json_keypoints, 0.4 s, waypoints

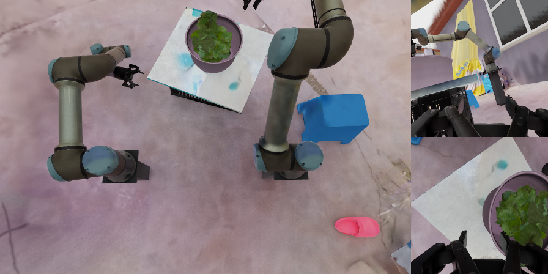R 736 -234 589, -13 25 -96, -42 86 28, 59. L 534 376 281, -42 -88 22, -89 36 -27, 73. Camera -140 -5 1465, 25 0 -97, -2 -100 0
{"right": {"points": [751.9, -264.0, 704.3, 752.3, -268.3, 578.1, 719.6, -200.1, 600.2]}, "left": {"points": [584.1, 482.1, 255.4, 492.1, 393.1, 268.9, 575.1, 359.7, 294.1]}}

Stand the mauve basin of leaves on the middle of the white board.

{"right": {"points": [758.1, -275.6, 714.4, 758.0, -280.0, 588.3, 725.4, -212.6, 610.0]}, "left": {"points": [584.2, 482.8, 254.4, 492.2, 394.0, 269.2, 575.7, 360.5, 293.8]}}
